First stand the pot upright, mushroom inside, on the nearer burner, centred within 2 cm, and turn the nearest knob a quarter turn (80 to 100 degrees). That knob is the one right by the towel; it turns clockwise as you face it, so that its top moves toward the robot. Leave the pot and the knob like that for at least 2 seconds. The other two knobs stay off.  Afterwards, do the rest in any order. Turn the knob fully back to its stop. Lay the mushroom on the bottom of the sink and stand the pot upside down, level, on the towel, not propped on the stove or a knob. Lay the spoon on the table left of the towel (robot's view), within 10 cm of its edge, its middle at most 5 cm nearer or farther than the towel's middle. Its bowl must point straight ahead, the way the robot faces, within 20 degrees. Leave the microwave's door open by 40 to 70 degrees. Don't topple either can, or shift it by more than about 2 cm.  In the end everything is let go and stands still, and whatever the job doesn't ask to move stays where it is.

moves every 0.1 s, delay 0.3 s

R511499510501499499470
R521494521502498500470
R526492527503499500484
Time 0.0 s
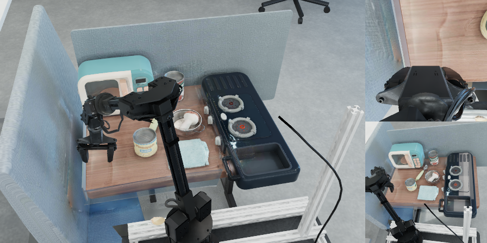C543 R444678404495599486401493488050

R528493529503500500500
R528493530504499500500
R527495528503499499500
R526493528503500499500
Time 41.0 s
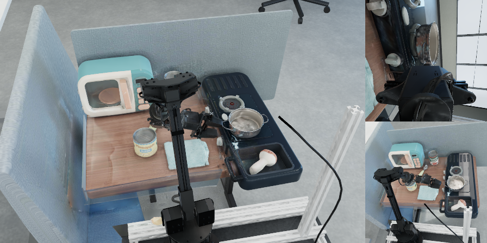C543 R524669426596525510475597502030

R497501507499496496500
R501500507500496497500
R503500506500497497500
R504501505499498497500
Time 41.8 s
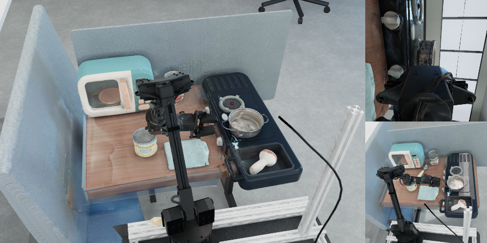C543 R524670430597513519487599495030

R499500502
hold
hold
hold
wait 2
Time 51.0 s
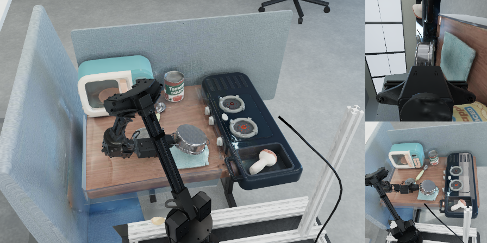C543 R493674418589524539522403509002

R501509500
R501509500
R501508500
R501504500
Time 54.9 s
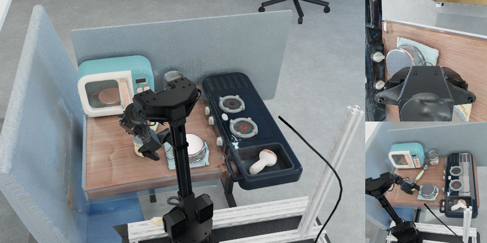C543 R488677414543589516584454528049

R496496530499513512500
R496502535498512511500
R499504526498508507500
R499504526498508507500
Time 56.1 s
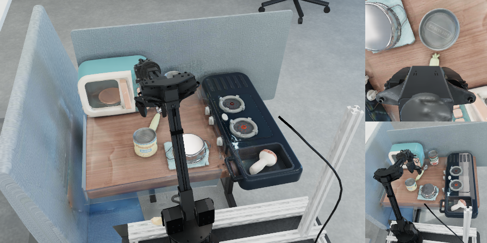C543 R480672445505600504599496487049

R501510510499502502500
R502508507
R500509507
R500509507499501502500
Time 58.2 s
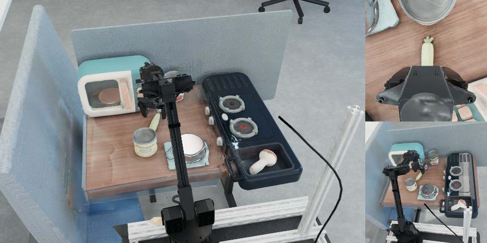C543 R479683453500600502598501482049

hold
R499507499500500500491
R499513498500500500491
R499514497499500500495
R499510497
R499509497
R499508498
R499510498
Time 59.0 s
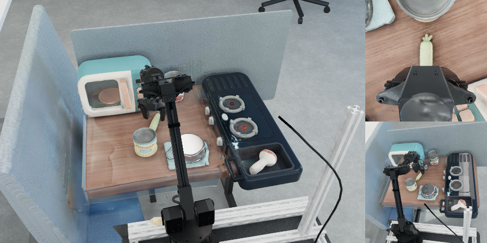C543 R479686454499600503598501482041

R499510497
R498509497
R498506497
R498505497
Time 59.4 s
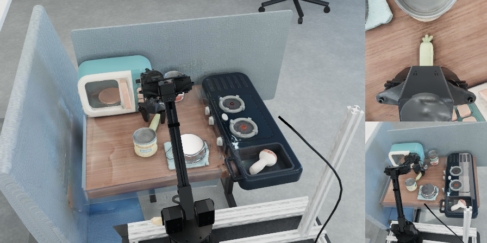C543 R479689454499600504598502482041

R499503498
R499502498
R499502497
R498500498
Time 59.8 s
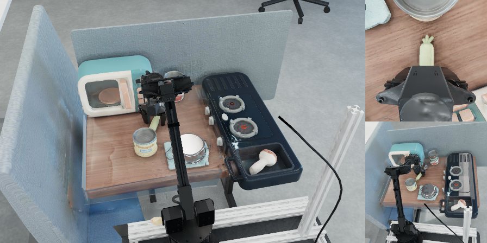C543 R479690454499600503598501482041

R498501498
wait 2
R500500499500500500494
R500500499500500500494
R500499500500500500488
R500499500500500500488
R500500500500500500488
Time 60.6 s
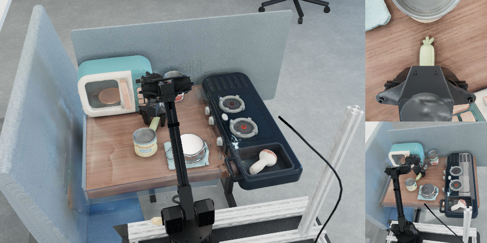C543 R479691454499600503598501482036

R500499500500500500488
R500500500500500500488
R500499500500500500489
R500499500500500500494
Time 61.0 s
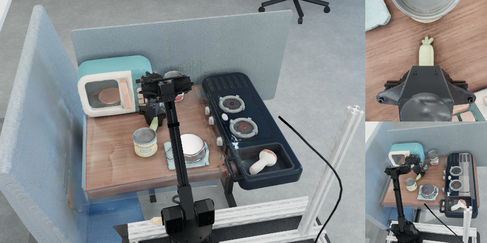C543 R479691454499600503598501482021

R500500500500500500494
R500500500500500500494
R500500500500500500504
hold
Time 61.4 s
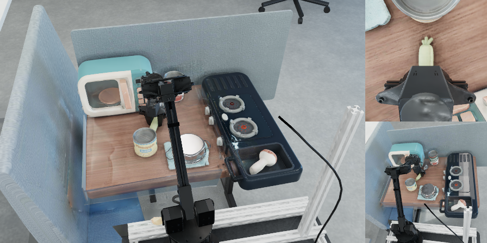C543 R479691454499600503598501482021

hold
R505486499
R511472499
R510462498
R509453502
R505460492503497500500
R501469481503495500500
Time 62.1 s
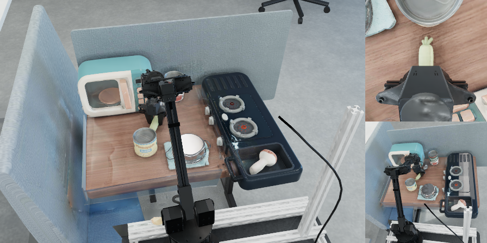C543 R480685452500600500598500481021

R496480472502491500500
R492492467501488500500
R491496473502489500500
R486496475502487500500
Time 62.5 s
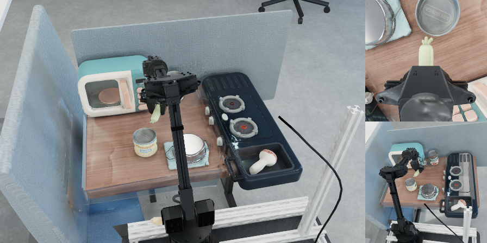C543 R482673445499600500599501485021

R483497472502485500500
R483497475501486500500
R482497474501485500500
R481498472502484500500
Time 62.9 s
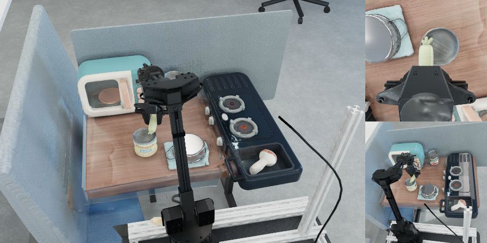C543 R478673433499600500600501501021

R483497475502486500500
R482498475501485500500
R481499471501483500500
R484499476501486501500
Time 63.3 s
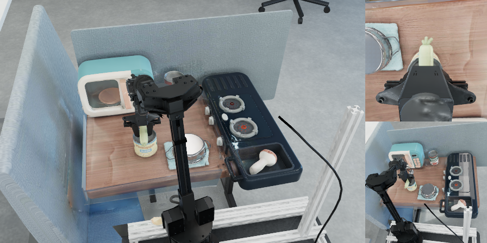C543 R471673422499600499598501518021

R488507480502488501500
R490516481502489500500
R495523486500491500500
R500523495500494500500
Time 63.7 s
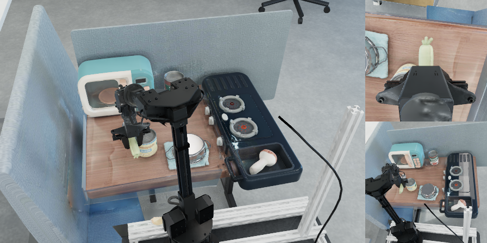C543 R466675413498600500594502534021

R503521498
R503517498
R504513500
R505512501
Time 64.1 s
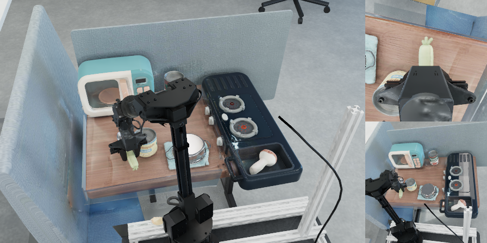C543 R465682410497600502591502541021

R504510501
R505509501
R504507502
R504507501
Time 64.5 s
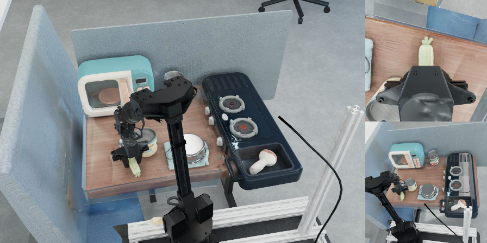C543 R466687409498600502590501543021

R503507501
R504508501
R503505501
R502502501
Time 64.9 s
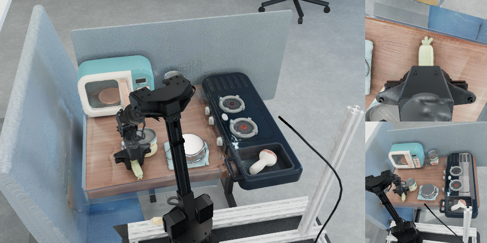C543 R467689409498600502590501543021

hold
hold
R500500501501499500516
R500501501500499500516
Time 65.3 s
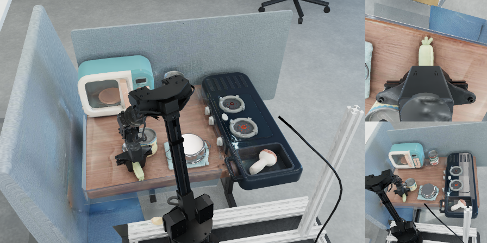C543 R468691409498600501590501543021

R500501501500499500511
hold
hold
hold
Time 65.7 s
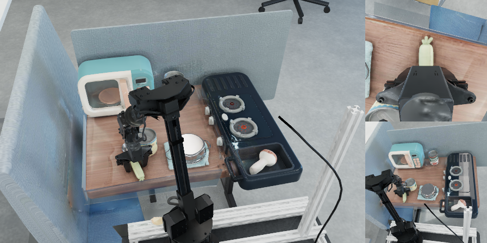C543 R468691409498600501590501544036

hold
R498481501501501500500
R497462502502501501500
R496454505504501502500
R495452510506502503500
R495465520509504503500
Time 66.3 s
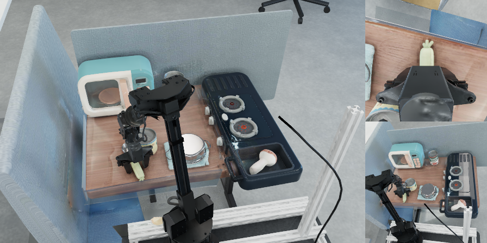C543 R468687408500600498590501543037

R494475532512505503500
R497487524508504502500
R496491525508504503500
R494491533510505503500
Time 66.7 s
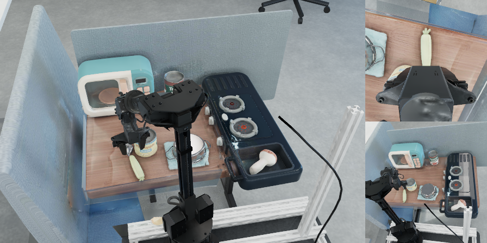C543 R466673415496600508592500540037

R494492536510505503500
R494494536510505503500
R494493538510506503500
R494493537510505503500
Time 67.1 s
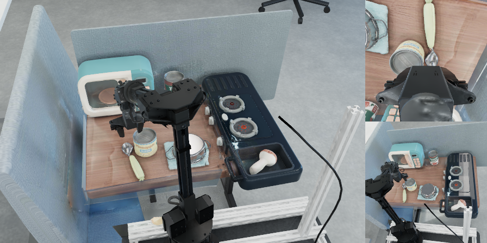C543 R464669426492597521593500536037

R494493536510505503500
R494493537510506503500
R495494535510505503500
R495495532509504502500
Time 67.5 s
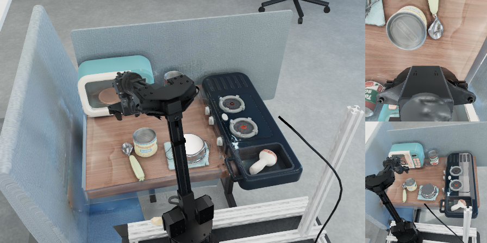C543 R461667441489593535596500529037

R496496528507504502500
R496496522506503502500
R498500517503502501500
R498501514
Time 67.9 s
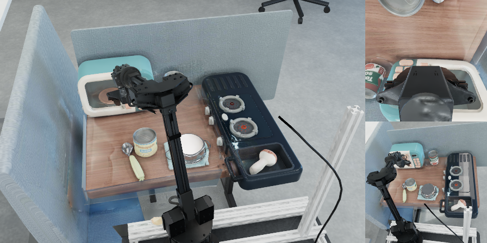C543 R458665453488588547597500524037

R499502512
R499502509
R499500509
R499501508
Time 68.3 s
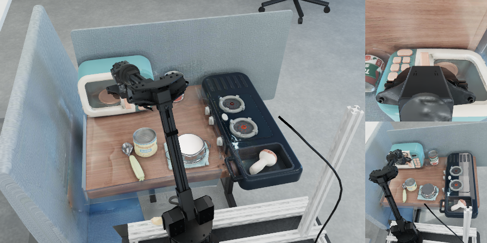C543 R457665459488586550597501522037

R498501507
R499501507
R499500506
R500499504
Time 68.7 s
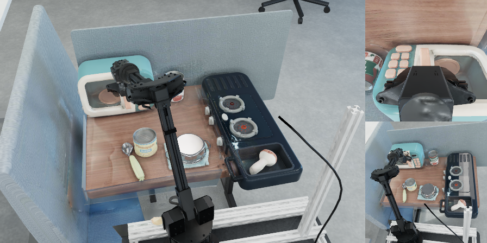C543 R456666462488586550598501522037

R501499502
R499498501
R500498500
hold
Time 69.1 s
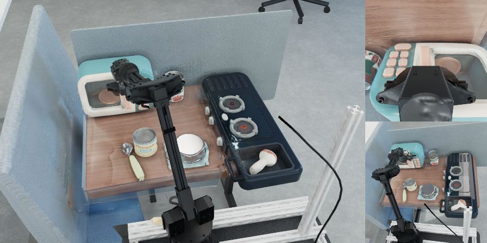C543 R456666464488586550598501522037

R499497501
R500498500
hold
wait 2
R500499500500501500463
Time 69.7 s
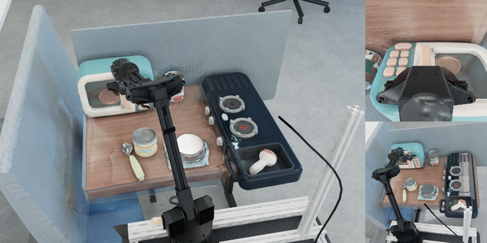C543 R456666464488586550598501522037

R500500500500500500463
R500500500500500500478
R500500500500501501480
R500500501500501501480
R500500500500501501480
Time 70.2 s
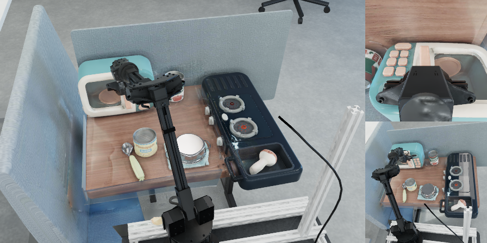C543 R456666464489586550597499523021

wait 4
R499499495500503500490
R498499490500506500490
R497499485500511500490
R496501478500512499490
R494501475500514499490
R492501473499515499490
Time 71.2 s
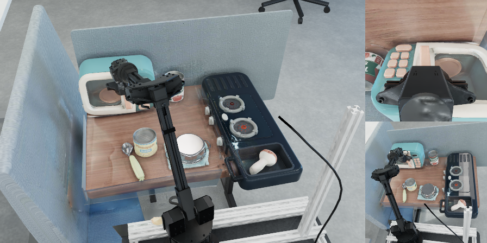C543 R457666462493585552599500513020

R489501473499516499490
R487500473500516499490
R485500475500515499490
R483499476500515499490
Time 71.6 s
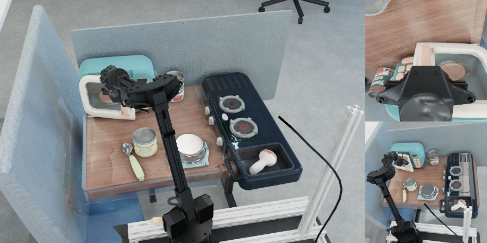C543 R455666453506586551599501486020

R481501477500515499490
R480502480500514499490
R485500488501507499490
R486499491502506500490
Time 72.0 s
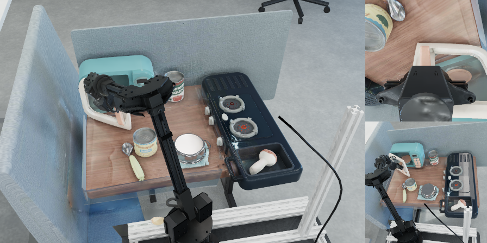C543 R452666442521586547592499460020

R486498491502509500490
R486499492501507500490
R488499495501504500490
R489499495502504500490
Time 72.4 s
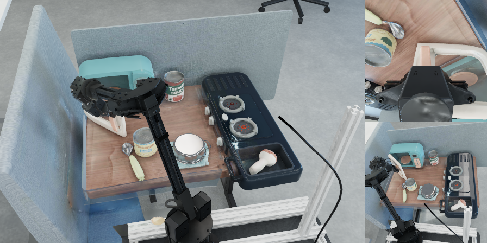C543 R449666438529586542584498446020

R488499494502504500490
R489499495502504500490
R487499494501503500490
R487498494502503501490
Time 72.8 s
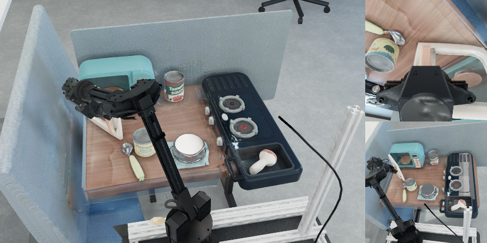C543 R447666436533586540579498438019

R489499496
R491498497
R491498498
R492499498
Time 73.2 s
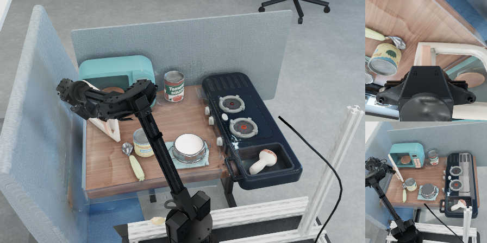C543 R445666435536585538575498434019

R492499498
R492499498
R493499498
R493499498
R494499498
R495499499
R497500500
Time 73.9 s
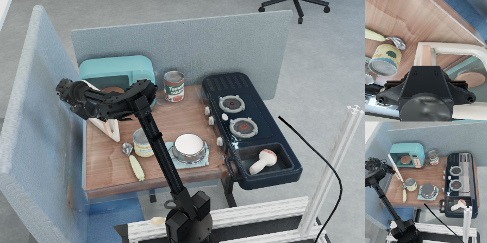C543 R445666435536585538574498433019

hold
hold
hold
R501499501500500500519
